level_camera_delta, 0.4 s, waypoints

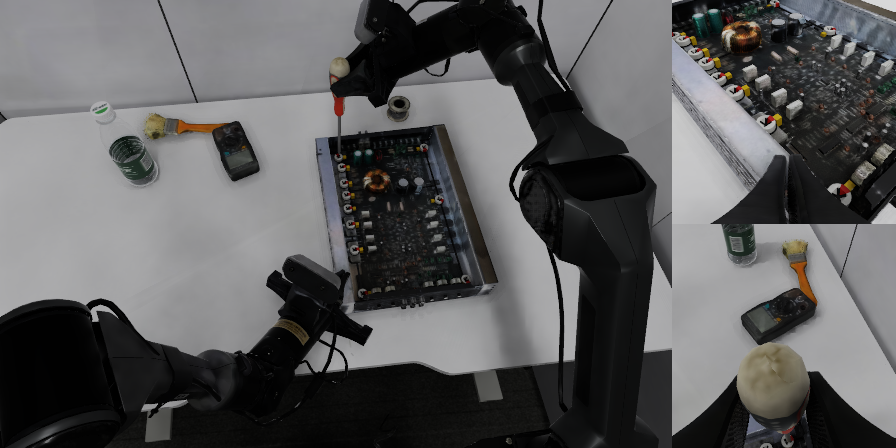R 10 476 510, -80 59 14, 15 -3 99, 28. L 7 638 257, 47 45 76, 85 0 -53, 0. Camera 700, 0 87 49, 100 0 0

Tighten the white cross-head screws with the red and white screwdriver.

R501503501499500502472 L490526489492501507500
